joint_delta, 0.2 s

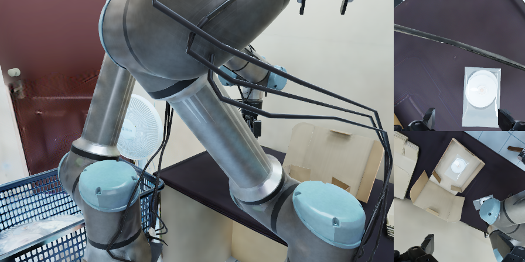R joints 45 -127 88 -71 -70 -41, 320 -209 558, 47 2 -88, -1 100 1, 87. L joints 53 -67 94 -116 -90 31, 571 -50 120, 0 1 -100, 92 38 0, 87. Camera -459 -83 498, 92 22 -31, 23 -97 0

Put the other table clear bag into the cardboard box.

L542547480473500568501
